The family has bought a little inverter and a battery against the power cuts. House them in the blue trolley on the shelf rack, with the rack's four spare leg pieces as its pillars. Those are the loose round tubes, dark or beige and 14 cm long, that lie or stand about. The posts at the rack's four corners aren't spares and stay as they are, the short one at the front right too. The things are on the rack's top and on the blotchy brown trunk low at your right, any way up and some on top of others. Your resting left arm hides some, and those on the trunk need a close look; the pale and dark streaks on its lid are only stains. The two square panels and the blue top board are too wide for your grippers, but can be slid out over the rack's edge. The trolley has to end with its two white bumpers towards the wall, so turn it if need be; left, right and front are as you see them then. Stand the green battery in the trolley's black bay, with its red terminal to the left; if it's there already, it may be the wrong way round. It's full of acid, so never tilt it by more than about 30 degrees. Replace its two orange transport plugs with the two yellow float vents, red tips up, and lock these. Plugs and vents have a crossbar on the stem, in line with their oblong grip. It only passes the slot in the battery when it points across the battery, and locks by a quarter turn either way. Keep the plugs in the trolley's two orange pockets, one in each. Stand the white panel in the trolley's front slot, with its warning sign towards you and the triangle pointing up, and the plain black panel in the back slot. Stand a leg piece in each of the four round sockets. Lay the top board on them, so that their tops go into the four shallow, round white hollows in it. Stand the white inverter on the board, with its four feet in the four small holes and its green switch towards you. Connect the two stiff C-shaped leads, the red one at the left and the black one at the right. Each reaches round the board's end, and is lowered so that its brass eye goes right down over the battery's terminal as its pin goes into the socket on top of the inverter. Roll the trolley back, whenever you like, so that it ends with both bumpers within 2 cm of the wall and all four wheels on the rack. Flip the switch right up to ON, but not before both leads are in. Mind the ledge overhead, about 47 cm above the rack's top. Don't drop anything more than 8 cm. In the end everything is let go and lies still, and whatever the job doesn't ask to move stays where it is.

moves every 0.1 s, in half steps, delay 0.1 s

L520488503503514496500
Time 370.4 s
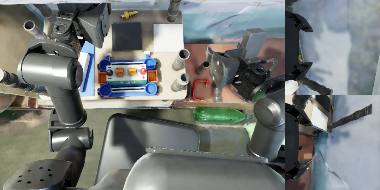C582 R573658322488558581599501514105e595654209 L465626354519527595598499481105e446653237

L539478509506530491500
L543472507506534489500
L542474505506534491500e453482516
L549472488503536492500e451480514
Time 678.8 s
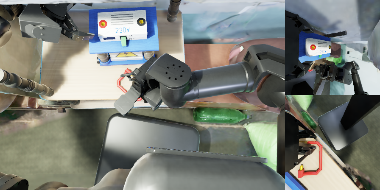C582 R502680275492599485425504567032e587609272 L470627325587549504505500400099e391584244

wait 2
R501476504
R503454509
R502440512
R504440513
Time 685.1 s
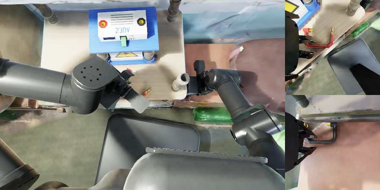C582 R571760294494600497600506504032e587644244 L483680282505600503434505425033e409585266

R498504502 L500506500
hold
R495498503502498500469 L500500498500502500467
R498498502502498500469 L500500498500502500467
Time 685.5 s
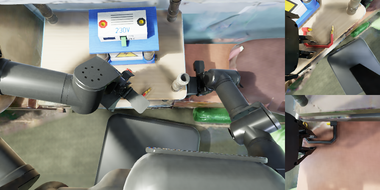C582 R571760294495600497600506504021e585643245 L483681282505600502434505425022e409585266

R498500500500500500480 L500500500500502500478
R500502498500500500491 L500500500500500500490
R500500498500500500491 L500500500500500500490
R500500498500500500491 L500500500500500500490
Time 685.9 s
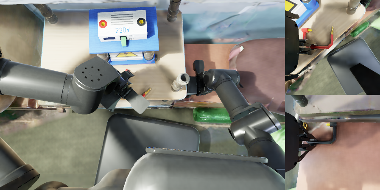C582 R571760294494600498600506504010e586644245 L483681282505600502433505426010e409585266

hold
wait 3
R508490499 L500474498
R516480499500504500491 L500450498
R522480500502514500491 L494432497501502496490
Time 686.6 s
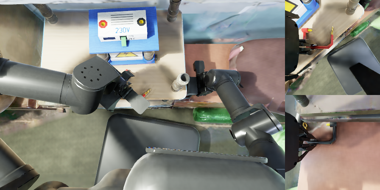C582 R573759293495600497600505503010e588644243 L483676281505600502433504426011e407583265

R522482500502522500491 L487428494499502492490
R521486495500524502491 L486428489497502491490
R515490496502524502491 L483428491499504492490
R509494497502524502491 L481428491499504492490
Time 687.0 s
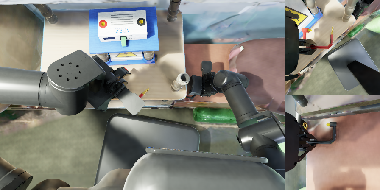C582 R578756292495600498599504488010e593646237 L480662279510600500432507427011e400577256

R505498495502526502491 L479428490501504492490
R502498498500518502491 L487452496501504494490
R500498500502516502491 L482454499505504495490
R500496500502522500491 L474442500507506495490
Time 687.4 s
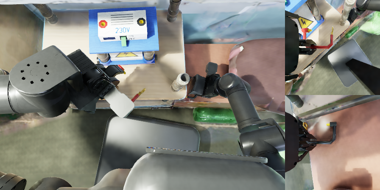C582 R579756291495600499596505474010e594648233 L476651277514599499430510430011e392576245

R503498496502526500491 L471430503511508496490
R498498498502516502491 L481454505509504497490
R494498497502520502491 L474460512516506501490
R494498499500528502491 L461452516521510506490
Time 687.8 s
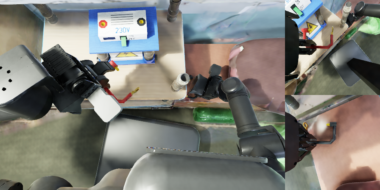C582 R580756290495600500592504460010e594650228 L471641278515599506426516434011e387577235

R492500497500524502491e500508478 L465456516520508503490
R493500495502528502491e501510470 L467470525525510506490
R497498491502534500491 L462482532533510512490
R494502485500538500491 L462490534534510514490
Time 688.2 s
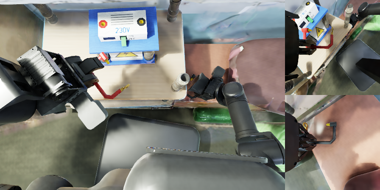C582 R580755289495600501581505441010e592652222 L463634283511596524420523444011e384582225

R490500488502540502491 L462496532532510515490
R487500492502540502491 L462500532530510517490
R489502492502538502491 L462500532530510517490
R487504494502538502491e486508473 L464500533531510519490
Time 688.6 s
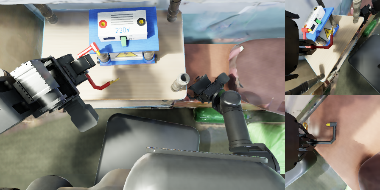C582 R578756286495600502562505421010e588655214 L455632291502589546413525457011e383587218

R489504494500538500491e488506476 L464498533529510519490
R489504492500534500491 L466500533527510521490
R485504493502536502491 L464498534529508523490
R488506496502532500491 L464500533527506523490
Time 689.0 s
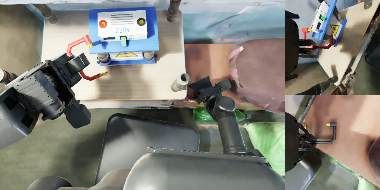C582 R577757285496600504539505408010e584656210 L448631299493576565407519469011e382590212

R490506498500526500491e495502493 L464500533527506523490
R492506501500522500491e506500501 L466500533526508525490
R496508501500516498491 L466500531524506526490
R493510503502508500491 L466500531524506526490
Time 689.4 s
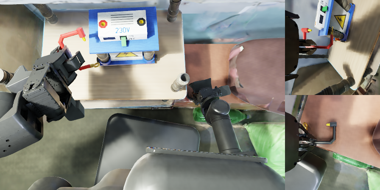C582 R576759284497600504523505403010e582657208 L442630306485559580403507477011e382592209

R493512505 L468502531526506525490
R497506506e518496513 L470502532527506523490
R497500508e524496512 L472504532527508521490
R499500506500498498523 L478502533530508517490
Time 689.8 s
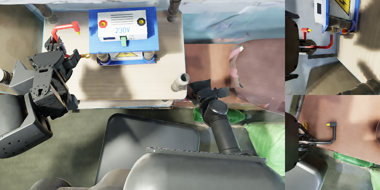C582 R575760283496600505521505402010e583657209 L437628313482537591402494484011e382593208

R499498506500498500523 L480506533530508515490
R499498506500500500519 L496506534531510507490
R499498506502500500506 L503506533531512499490
Re519496507 L515506529530516491490
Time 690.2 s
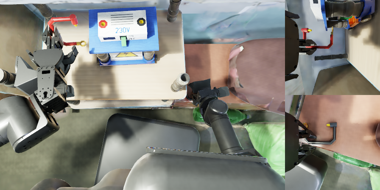C582 R575760284496600505521505402032e585656210 L436627321489513599401492490011e383592213

Re523494508 L520506528529514487490
R504482503 L534510518515508492490
R499464504 L541512507504504499490
R520468503498500510500 L552504503
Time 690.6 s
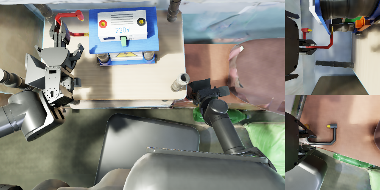C582 R575757285497600505522506403032e589656210 L443627325496500600400499496011e385590226

R536480502495500517500 L550504502
R538490502496502510500 L532502501
R534494506498504510500 L526500500
R524498502495502515500e537484520 L526500500
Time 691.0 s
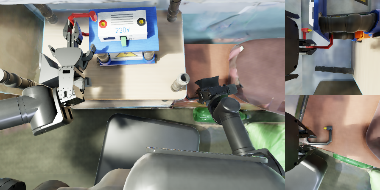C582 R579754285486599503523506403032e594654210 L450628325496500600400499496011e388589236

R538498504496502513500e540482525 L534498502
R527498507499500506500 L520500499
R518500503499500506500 L506500499
R516500501497502508500
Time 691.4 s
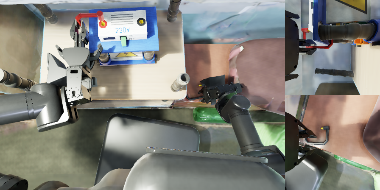C582 R584754286480598501523506403032e598652213 L455628325497500600400499497011e390589241

R524498502497502508500
R522498504499502506500
R522498504499502506500
R520498503497502508500
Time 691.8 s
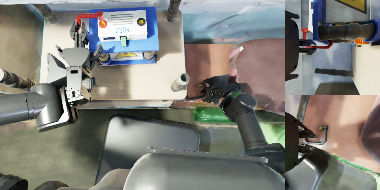C582 R587753286475597500523506403032e600651216 L455628325497500600400499497011e390589241

R517498505497504504500
R513498504
R506500501
R504500499
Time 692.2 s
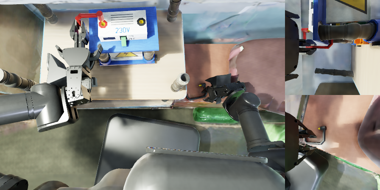C582 R589753287473596499522505403032e601650218 L455628325496500600400499496011e390589241

R504500499
R504500499
hold
hold
hold
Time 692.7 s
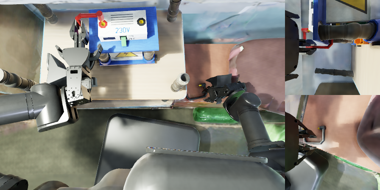C582 R589753287473596499521505402032e601650217 L455628325496500600400499496011e390589241

hold
L500500498502498500490
L499502496504498503490
L503510496
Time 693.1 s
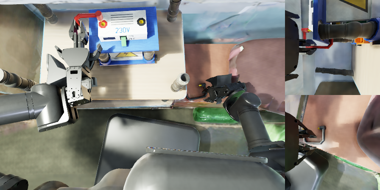C582 R589753287473596499521505402032e601650217 L454628325496498600400499495011e390590242

L500514500
L502514500
L502514500
L502514498
